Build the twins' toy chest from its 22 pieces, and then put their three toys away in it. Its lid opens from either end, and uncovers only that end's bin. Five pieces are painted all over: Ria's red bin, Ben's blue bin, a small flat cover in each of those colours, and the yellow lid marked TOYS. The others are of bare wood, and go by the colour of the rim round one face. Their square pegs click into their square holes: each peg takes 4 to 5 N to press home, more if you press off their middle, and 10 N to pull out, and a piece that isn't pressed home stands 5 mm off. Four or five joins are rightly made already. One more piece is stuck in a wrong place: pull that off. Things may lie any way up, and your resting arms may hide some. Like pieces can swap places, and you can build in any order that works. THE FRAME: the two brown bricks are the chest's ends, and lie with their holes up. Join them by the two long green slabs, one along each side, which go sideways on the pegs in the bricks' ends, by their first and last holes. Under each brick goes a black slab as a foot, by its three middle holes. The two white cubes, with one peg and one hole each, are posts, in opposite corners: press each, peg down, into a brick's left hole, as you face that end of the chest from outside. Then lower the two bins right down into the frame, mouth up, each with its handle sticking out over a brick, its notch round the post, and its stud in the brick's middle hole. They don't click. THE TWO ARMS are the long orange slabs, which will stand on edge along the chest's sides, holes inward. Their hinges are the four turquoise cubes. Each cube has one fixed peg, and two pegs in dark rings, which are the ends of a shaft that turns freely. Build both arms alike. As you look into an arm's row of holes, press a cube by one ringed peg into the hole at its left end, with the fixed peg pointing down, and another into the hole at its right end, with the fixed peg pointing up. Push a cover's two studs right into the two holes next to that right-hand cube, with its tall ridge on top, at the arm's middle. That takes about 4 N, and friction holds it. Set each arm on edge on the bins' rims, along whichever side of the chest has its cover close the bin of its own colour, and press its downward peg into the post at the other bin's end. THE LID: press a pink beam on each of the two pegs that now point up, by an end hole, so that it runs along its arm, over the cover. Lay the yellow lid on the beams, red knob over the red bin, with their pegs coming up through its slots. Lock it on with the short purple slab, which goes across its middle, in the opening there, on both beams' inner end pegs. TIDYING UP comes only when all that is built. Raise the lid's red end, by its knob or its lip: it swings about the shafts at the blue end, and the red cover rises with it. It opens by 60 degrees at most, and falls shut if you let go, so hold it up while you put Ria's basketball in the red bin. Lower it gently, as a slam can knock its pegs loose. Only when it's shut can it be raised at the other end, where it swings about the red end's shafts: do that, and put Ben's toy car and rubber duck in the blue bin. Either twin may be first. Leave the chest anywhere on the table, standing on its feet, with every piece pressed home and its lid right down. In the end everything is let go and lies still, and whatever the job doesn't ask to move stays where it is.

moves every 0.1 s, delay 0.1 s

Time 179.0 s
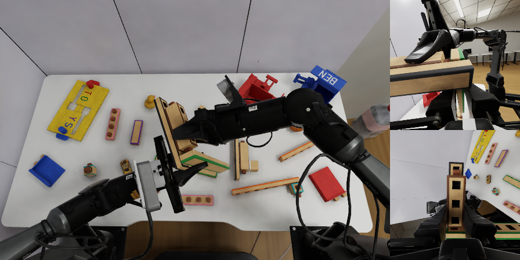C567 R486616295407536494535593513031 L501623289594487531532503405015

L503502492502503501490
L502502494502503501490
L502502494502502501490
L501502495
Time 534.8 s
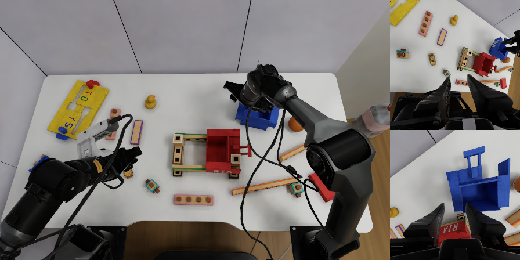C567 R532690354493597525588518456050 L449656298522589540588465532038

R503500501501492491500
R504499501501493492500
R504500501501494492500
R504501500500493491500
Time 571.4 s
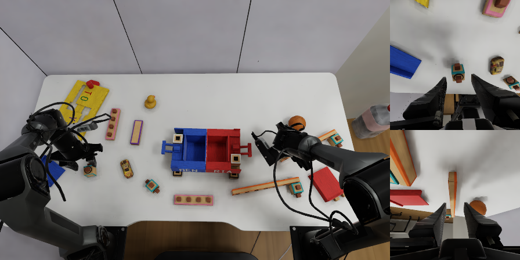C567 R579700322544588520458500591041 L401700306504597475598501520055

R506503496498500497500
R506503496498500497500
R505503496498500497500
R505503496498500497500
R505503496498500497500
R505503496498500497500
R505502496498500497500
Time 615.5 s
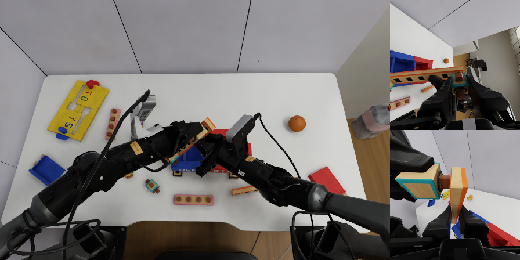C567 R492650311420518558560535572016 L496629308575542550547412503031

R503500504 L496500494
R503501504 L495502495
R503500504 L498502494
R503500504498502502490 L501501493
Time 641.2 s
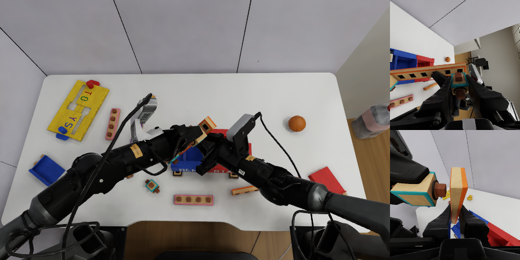C567 R493650312421518558560536571016 L496631307575544549549413502031

L500497502
L500497503
L500497502
L500497502
L500498502
L500498502
L500497502
L501498502
L501498502
L500497502
L500497503
L500498503
L500497502
L500498502
L501498502
L501498502
L500498502
L500498502
L500498502
L500497502
L498499499
L497501496
L495498500
L494495503
L497495502
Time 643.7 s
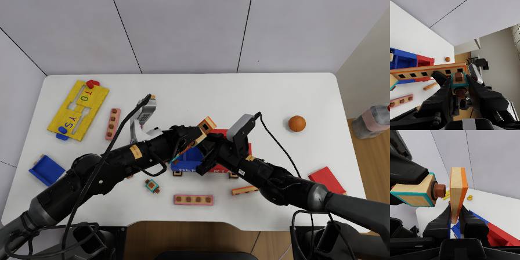C567 R493650312421518558560536571016 L495631307575544549549413503031

L501496499
L503496500
L502497503
L502497503
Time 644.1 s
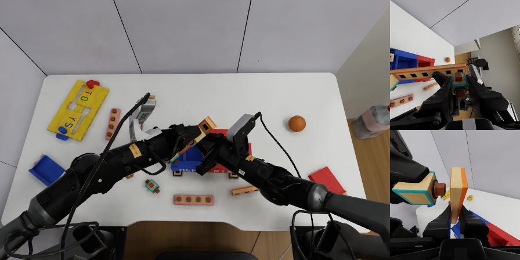C567 R493650312421518558560536571016 L495631307575544549549413503031

L502498503
L501498502
L501498502
L500497502
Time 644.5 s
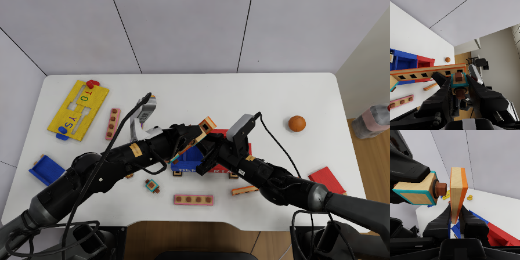C567 R493650312421518558560536571016 L495631307575544549549413502031

L500497502
L500497502
L501497502
L501497502
L500497502
L500497502
L500498502
L501497502
L500497502
L500497503
L500498502
L501498502
L501498502
L500498502
L500497502
L500497502
L500498502
L500498502
L501498502
L501498502
L499499499
L497500496
L496498499
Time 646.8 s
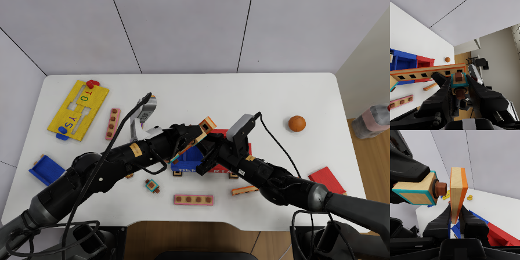C567 R493650312421518558560536571016 L496631307575544549549413503031

L495496501
L498496501
L502497498
L503497499
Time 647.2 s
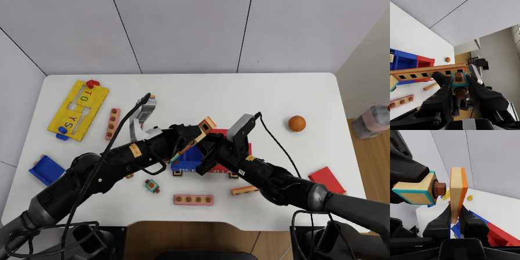C567 R493650312421518558560536571016 L495631307575544549549413503031

L502497503
L502496504
L502497503
L501497502
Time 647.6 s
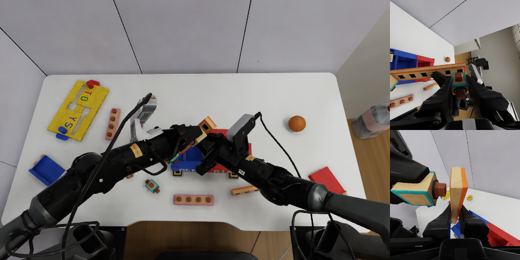C567 R493650312421518558560536571016 L496631307575544549549413502031

L500497502
L500497503
L500497503
L500497502
L501497502
L501497502
L500497502
L500497503
L500497503
L500497503
L500497502
L501497502
L501497502
L500497503
L500497503
L500497503
L501498502
L500497502
L500497502
L500498503
L500498502
L500497502
L498499499
L496501497
L495498500
L494496502
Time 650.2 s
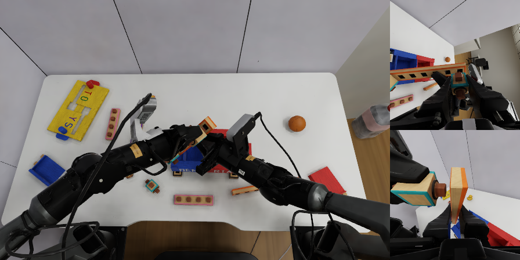C567 R493650312421518558560536571016 L496631307575544549549413502031

L498496502
L502496499
L503497500
L502497503
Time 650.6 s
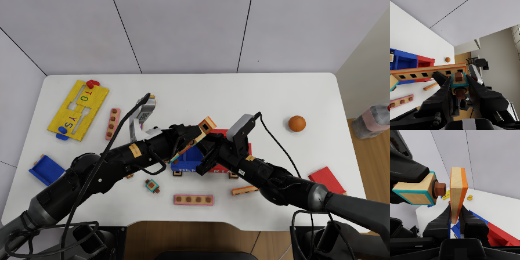C567 R493650312421518558560536571016 L495631307575544549549413503031

L502497503
L501497503
L501497503
L501497502
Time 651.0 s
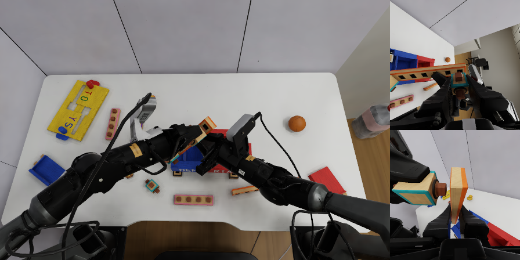C567 R493650312421518558560536571016 L496631307575544549549413502031

L501498502
L500498502
L500498503
L500498502
L500498502
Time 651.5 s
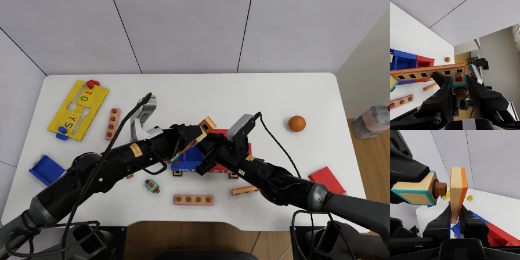C567 R493650312421518558560536571016 L496631307575544549549413502031

L500498502
L500498502
L500498502
L501498502
L501498502
L500498502
L500498503
L500498502
L500498502
L500498502
L500498502
L500498502
L500498502
L500498502
L500498502
L500498502
R502500502500501501490 L500498502
R503501505 L500498502
R502502503 L501498502
R499504501 L501498502
R498503498 L500498502
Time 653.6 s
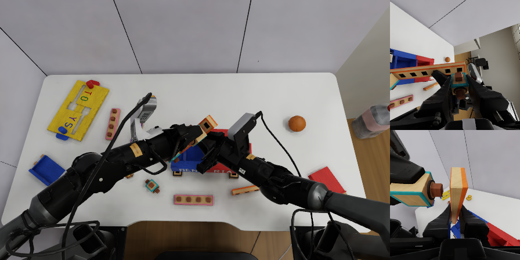C567 R493650313421518559561536570016 L496631307575544549549413502031

R498502497 L500498502
R498501495 L500498502
R498501495 L500498502
R498501496 L500498502
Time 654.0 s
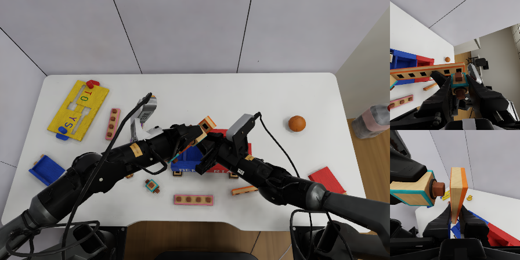C567 R492650312421517559561536571016 L496631307575544549549413502031

R499501498 L500497502
L500498502
L500498503
L500498503
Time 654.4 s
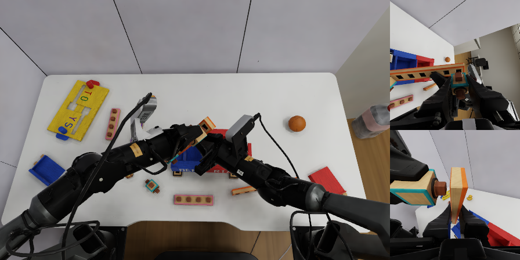C567 R492650312421518559561537570016 L496631307575544549549413502031

L500498502
L500498502
L500498502
R500502499 L500497502
R501502499 L500498502
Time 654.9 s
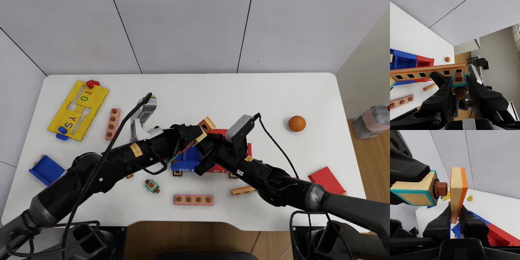C567 R492650312421517559561536571016 L496631307575544549549413502031

R501502499 L500498503
L500498503
L500498502
L500498502
L500498503
L500498503
L500497502
L500498502
L500498502
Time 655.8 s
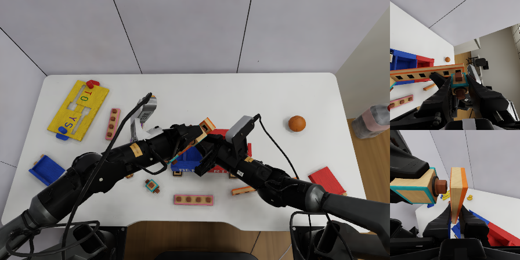C567 R492651311421517559561536571016 L496631307575544549549413502031

L500498503
L500498503
L500498503
L500498502
L500497502
L500498502
L500498503
R499500499 L500498503
R499500498 L500498503
R498500498 L500498502
R499499498 L500498502
R499499499 L500498502
R499499499 L500498502
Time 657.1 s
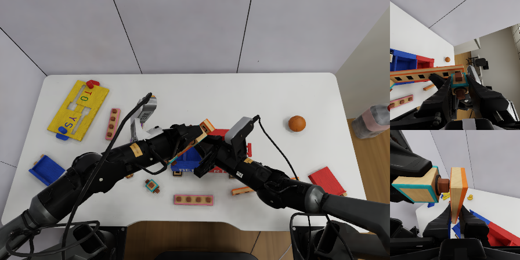C567 R492651311421517559561536571016 L496631307575544549549413502031

R499498499 L500498502
R498498499 L500498503
R498498498 L500498503
R498497498 L500498503
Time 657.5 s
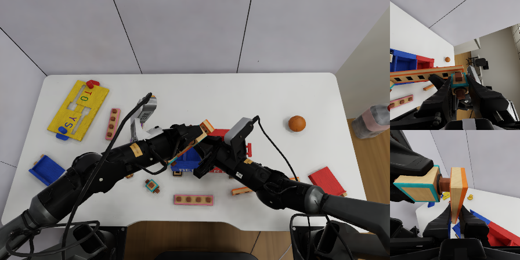C567 R492651310421518559561537570016 L496631307575544549549413502031

R497497498 L500498502
R497497498 L500497503
R497497498 L500498503
R497496498 L500498503
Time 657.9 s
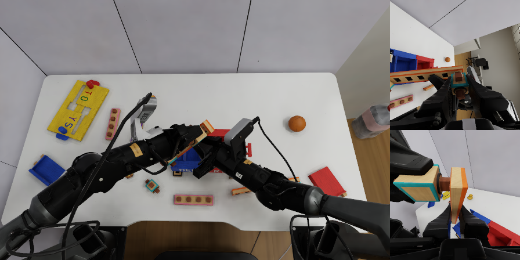C567 R492651310422518560561537569016 L496631307575544549549413502031

R497496498 L500498502
R497496498 L500498502
R497496499 L500498502
R497496499 L500498502
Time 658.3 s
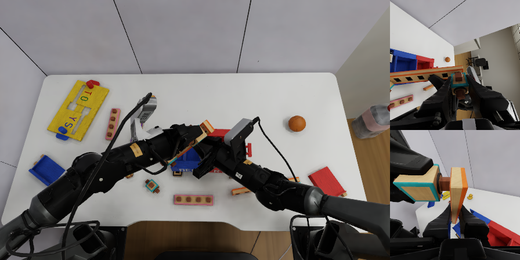C567 R492651310422518560562537569016 L496631307575544549549413502031

R497497498 L500498503
R497496498 L500498502
R497497499 L500498502
R497496499 L500498502
R497496499 L500498502
R497497499 L500498502
R497497498 L500498502
R497497498 L500498502
R497496499 L500498502
R497496499 L500498503
R497497499 L500498503
R497497499 L500498502
R497497499 L500498502
R497496499 L500498502
R497497499 L500498502
R498497499 L500498502
R498497499 L500498502
R498496499 L500498502
R498498499 L500498502
R499500499 L500498502
R499499500 L500498502
R499499501 L500498502
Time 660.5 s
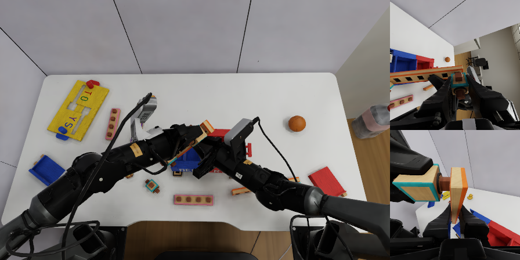C567 R491651310422518560562537569016 L496631307575544549549413502031

R499498502 L500498502
R500498502 L500498502
R500497501 L500498501
R500497501 L500499501
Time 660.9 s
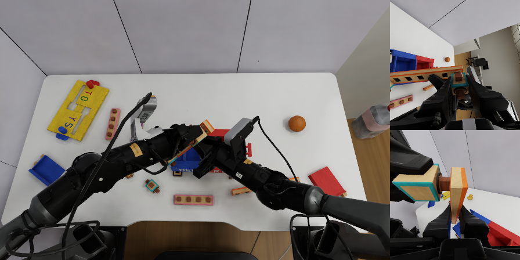C567 R492651310421518559561537570016 L496631307576544549549413502031

R500497501
R500496502
R500496502
R499496503
R499496503
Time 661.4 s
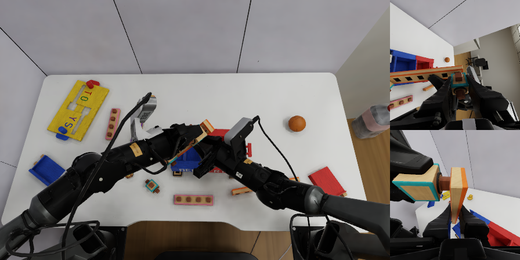C567 R492651310421518559561536570016 L496630307575543549549413502031

R499496503
R499496502
R499496502
R499496501
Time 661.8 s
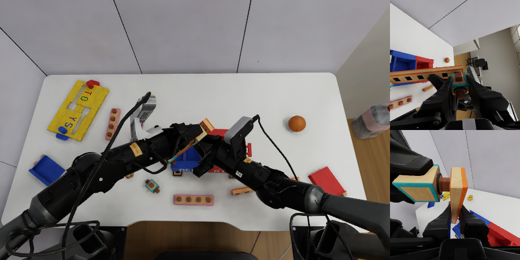C567 R491650311421517559561536570016 L496630308575543550549413502031

R499497500
R499498498
R498499497
R498499497
R498499496
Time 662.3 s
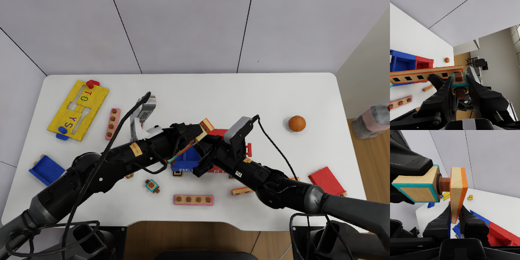C567 R491650311422518559561537570016 L496630308575543550548413502031

R498499497
R498499497
R498499497
R498499497
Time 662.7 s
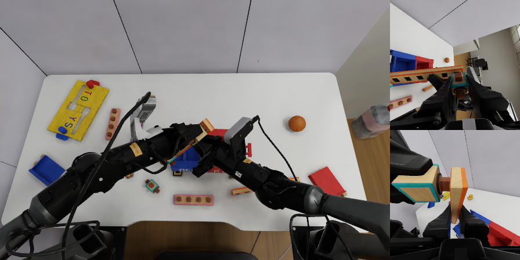C567 R491650310422518560562538569016 L496630308575543550548413502031

R498499497
R498499497
R498499497
R498499498
R499499498
R499498498
R498499498
R498499498
R498498498
R502502501
R504504504
R505505505
R505505506
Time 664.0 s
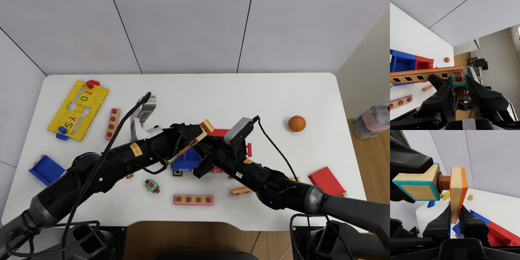C567 R492651310421517559561536571016 L496630307575543549549413502031

R506506507
R506505507497501501490
R505505507497502501490
R505504507497502501490
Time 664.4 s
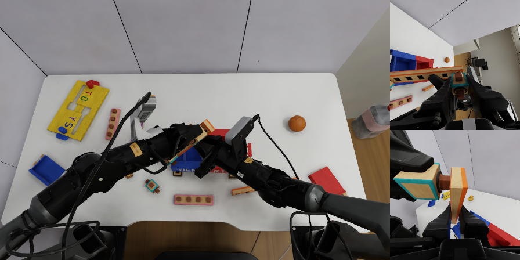C567 R492651310420516557559535573016 L496630307575543549549413502031

R506502508497503501490
R505502506497503501490
R503502503496502501490
R502502503496502501490
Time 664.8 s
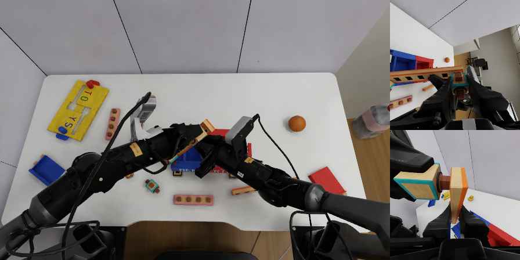C567 R492651311420516557559534573016 L496630307575543549549413502031

R502501502496503501490
R502501503496503501490
R502501503497502501490
R502501504
R502501504
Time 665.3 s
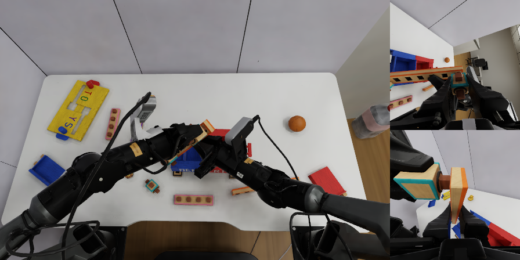C567 R492651310420516558560536572016 L496630307575543549549413502031

R503501504
R503501504
R502501504
R503501504
R503501504
R503501504
R503501504
R503501504
R503501504
R502501504
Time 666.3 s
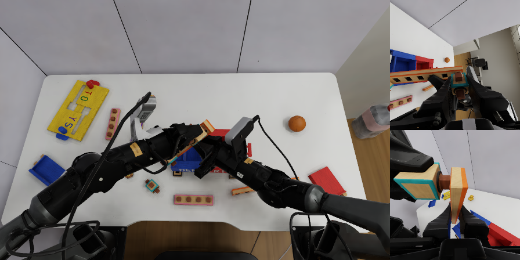C567 R492651310420516558559536572016 L496630307575543549549413502031

R502501503
R502501502
R502500502
R501500502
R501500502
R502500503
R502500503
R502500503
R501500502
R501500502
R501500502
R503501503499501499490
R504502504
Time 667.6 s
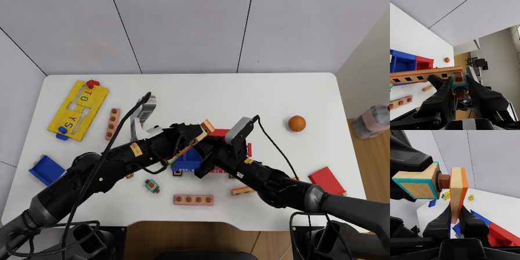C567 R492651310420517558559537572016 L496630308575543549549413502031

R505502505
R505502505
R504501503
R502501502
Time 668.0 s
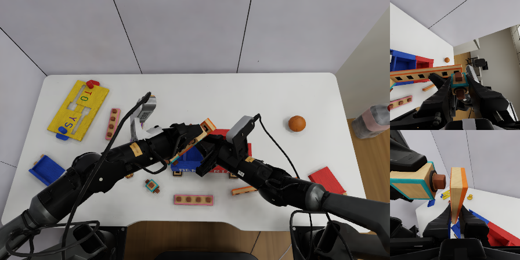C567 R493652311420518558560536571016 L496630308575543549549413502031

R502498503
R502495504
R500496502
R498497499
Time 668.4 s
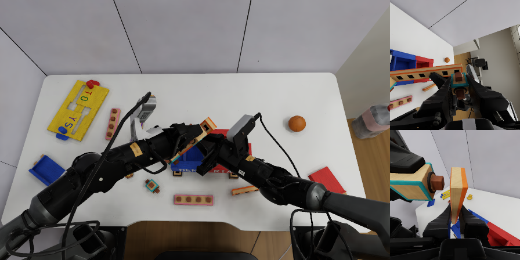C567 R493651312420518558560536571016 L496630308575543549549413502031

R498498498
R498497498
R499497499
R499498500
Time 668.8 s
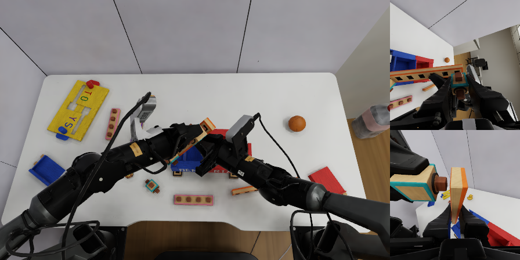C567 R492651311420518558560536572016 L496630308575543549549413502031

hold
hold
hold
hold
hold
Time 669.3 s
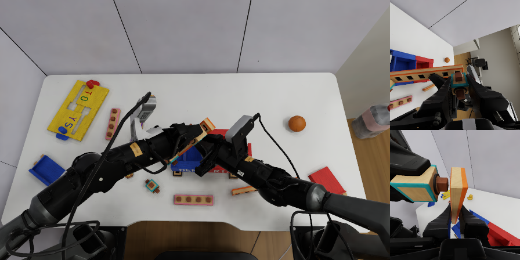C567 R492651311420518558560536571016 L496630308575543549549413502031

hold
hold
hold
hold
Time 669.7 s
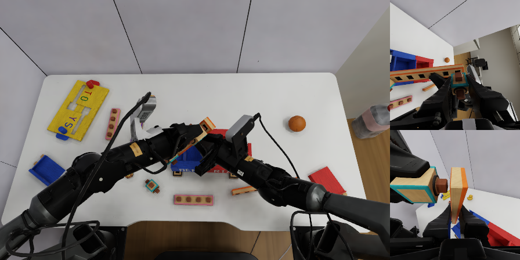C567 R492650311421518558560537571016 L496630308575543549549413502031

R500499500
hold
R500499499
R499498498
R498498498
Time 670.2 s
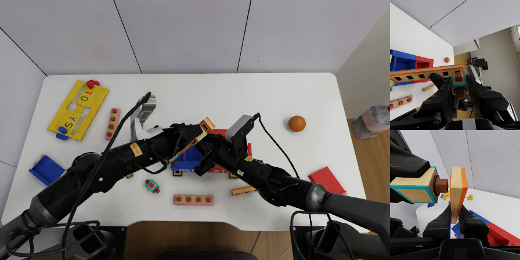C567 R492650311421518558560536571016 L496630308575543549549413502031

R499499499
R499499499
R499499499
R499499498
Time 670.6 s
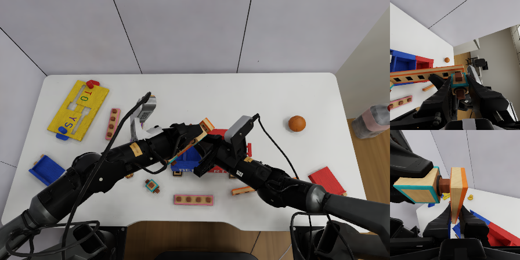C567 R492650311421518558560537571016 L496630308575543549549413502031

R499499498
R498498497
R497497497
R497497497
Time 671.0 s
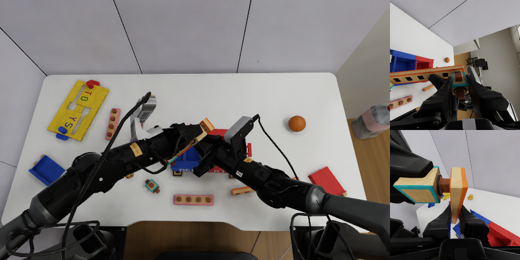C567 R491650310421518559561538570016 L496630308575543549549413502031

R498497497
R498497497
R498497497502498500490
R498497497502498500490
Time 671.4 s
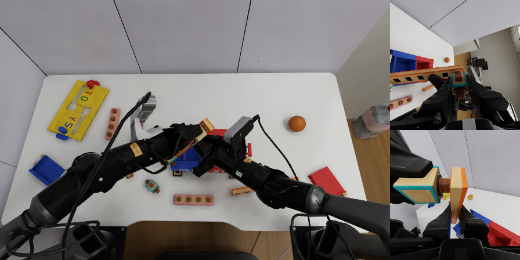C567 R491650310422519559561538569016 L496630308575543549549413502031

R498497497
R498497498502498500490
R498497498503498500490
R498498498
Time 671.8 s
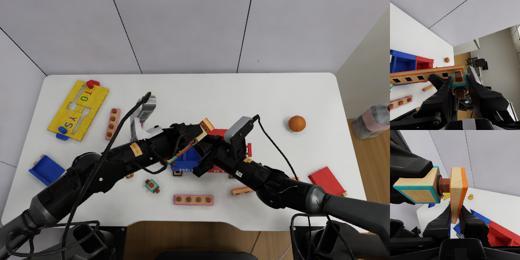C567 R491650310421519559561538569016 L496630308575543549549413502031

R498497498
R498497498
R498498498
R498498498
R498498498
R498497498
R498497498
R498498498
R498498498
R498497498
R498498498
R498497498
R498498498
R498498498
R498497498
R498498498
R498498498
R497498498
R498498498
R498498497
R498497497
R499496497
R498496497
R498496497
R497496497
R496496497
R497496497
R497496496
R497496496
R497496496
R497496496
